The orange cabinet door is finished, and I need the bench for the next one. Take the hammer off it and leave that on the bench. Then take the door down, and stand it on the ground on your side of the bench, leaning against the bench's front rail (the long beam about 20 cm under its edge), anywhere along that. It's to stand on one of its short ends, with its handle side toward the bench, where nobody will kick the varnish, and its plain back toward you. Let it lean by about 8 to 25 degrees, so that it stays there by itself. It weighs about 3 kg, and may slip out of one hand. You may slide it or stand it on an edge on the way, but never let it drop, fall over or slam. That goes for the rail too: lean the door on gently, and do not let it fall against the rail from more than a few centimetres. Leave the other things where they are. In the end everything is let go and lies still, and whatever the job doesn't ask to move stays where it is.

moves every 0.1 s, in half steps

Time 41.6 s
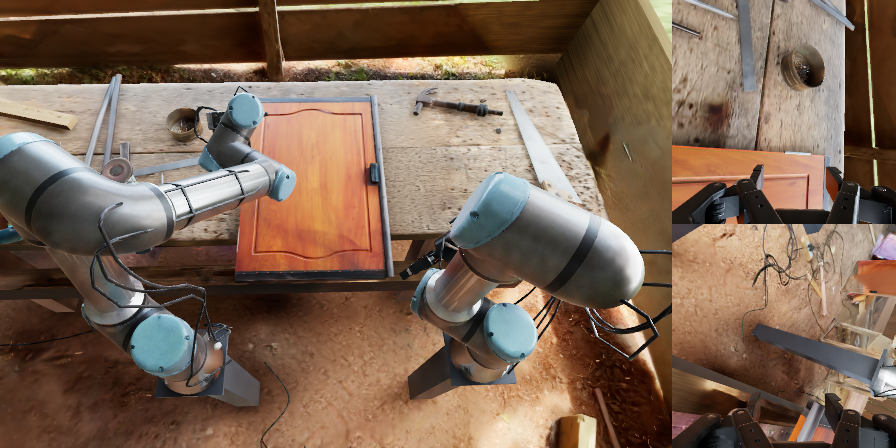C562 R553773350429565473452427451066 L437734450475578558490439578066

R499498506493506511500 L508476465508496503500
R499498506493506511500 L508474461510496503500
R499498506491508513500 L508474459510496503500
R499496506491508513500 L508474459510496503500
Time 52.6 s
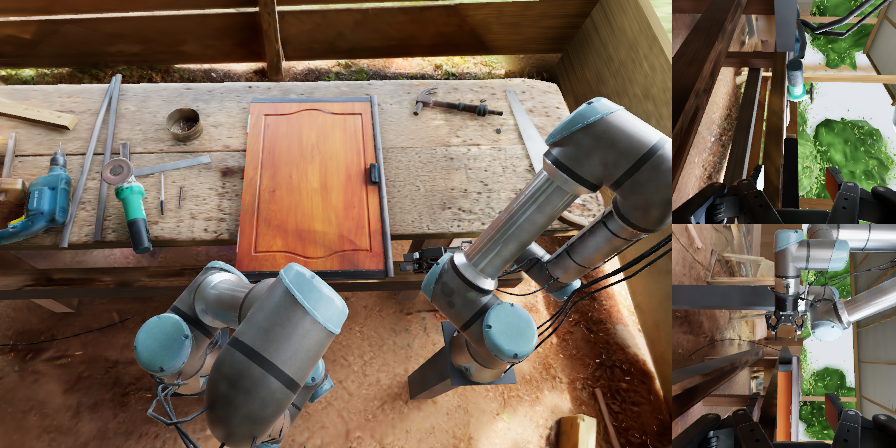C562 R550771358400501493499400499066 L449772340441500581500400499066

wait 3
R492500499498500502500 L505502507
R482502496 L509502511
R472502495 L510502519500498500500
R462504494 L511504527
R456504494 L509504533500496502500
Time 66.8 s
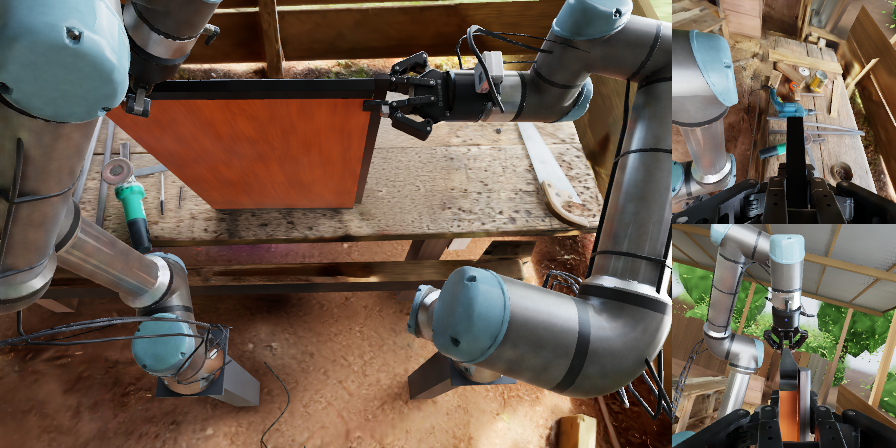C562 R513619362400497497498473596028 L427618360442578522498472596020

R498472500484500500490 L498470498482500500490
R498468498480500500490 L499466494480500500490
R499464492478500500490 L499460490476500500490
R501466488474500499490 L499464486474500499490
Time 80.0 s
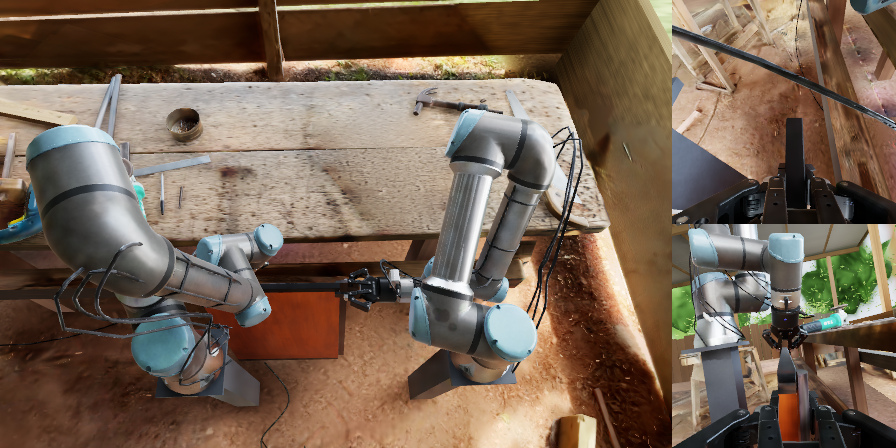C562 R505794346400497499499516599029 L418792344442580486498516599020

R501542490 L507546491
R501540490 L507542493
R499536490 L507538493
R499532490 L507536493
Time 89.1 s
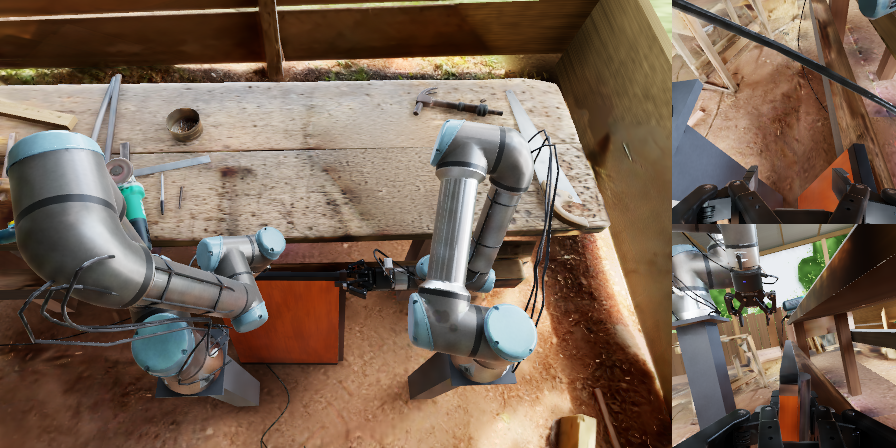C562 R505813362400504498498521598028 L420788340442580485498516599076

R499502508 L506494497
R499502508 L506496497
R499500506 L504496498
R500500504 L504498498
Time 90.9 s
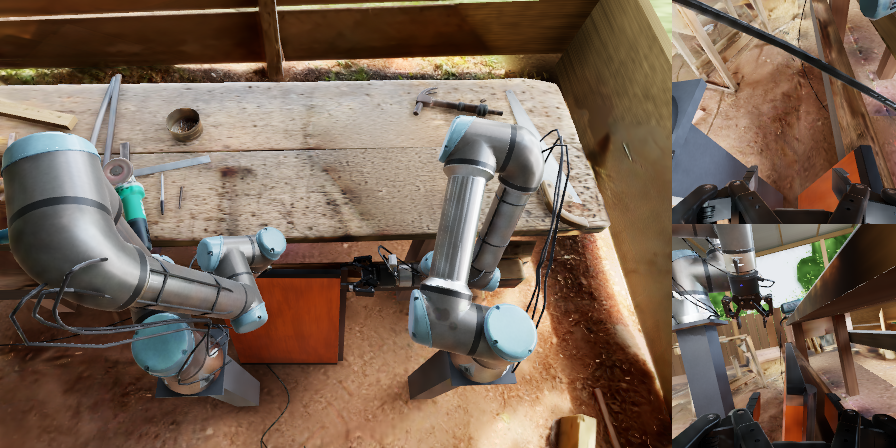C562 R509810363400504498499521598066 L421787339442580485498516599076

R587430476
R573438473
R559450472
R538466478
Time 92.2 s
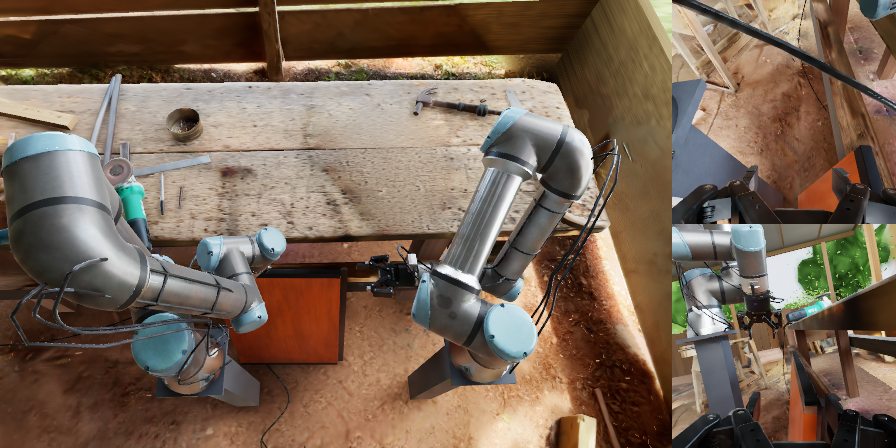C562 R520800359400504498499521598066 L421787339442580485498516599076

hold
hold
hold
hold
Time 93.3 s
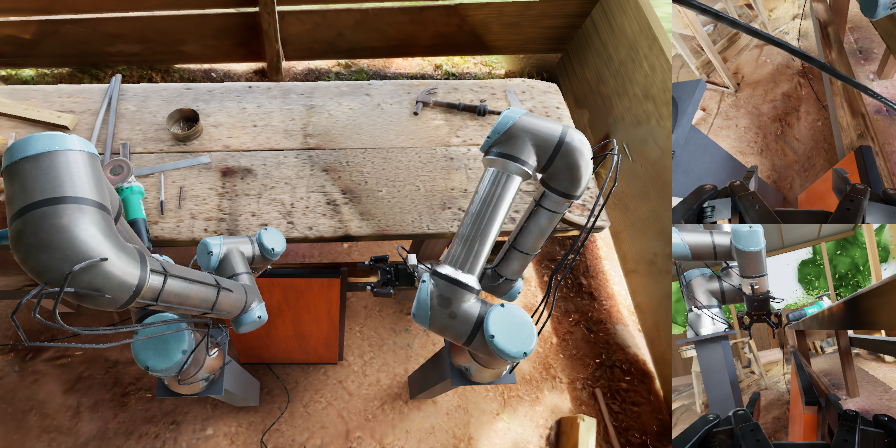C562 R520800359400504498499521598066 L421787339442580485498516599076

done
